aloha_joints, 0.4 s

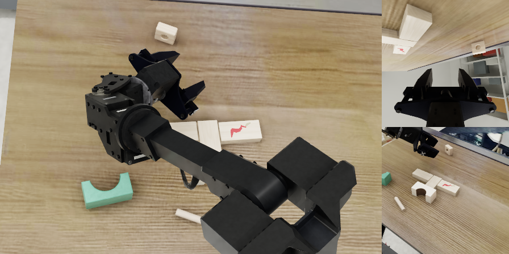R joints 38 23 19 -68 67 132, 349 102 80, 57 -64 -52, 78 63 8, 45. Camera -8 212 738, 39 -16 -90, -6 -99 15
[0.659, 0.401, 0.332, -1.182, 1.164, 2.304, 0.81]

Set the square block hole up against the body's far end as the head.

[0.586, 0.483, 0.305, -1.513, 0.997, 2.319, 0.82]
